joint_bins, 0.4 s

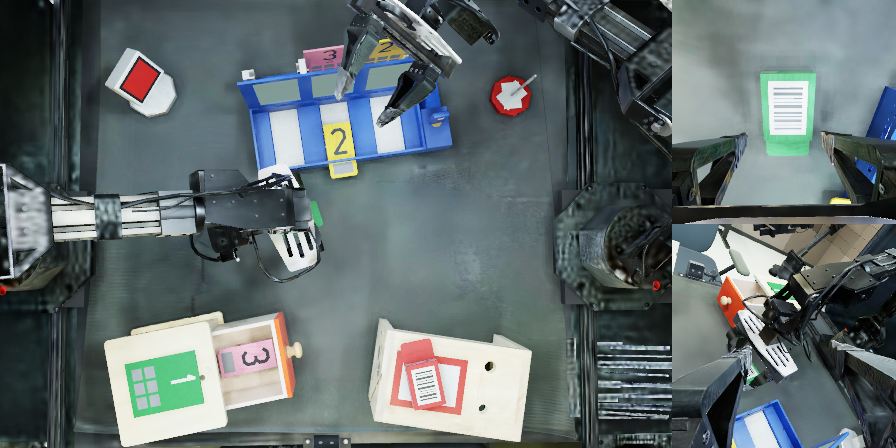R joints -49 27 -7 76 104 -146, 167 -45 255, -86 49 -14, 35 77 54, 62. L joints 6 21 10 1 56 167, 44 39 30, 0 -3 -100, 95 31 -1, 63. Camera -1 1 853, 5 -2 -100, 0 -100 2

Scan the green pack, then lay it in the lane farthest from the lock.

128 128 128 128 128 128 251 128 128 129 128 127 128 128
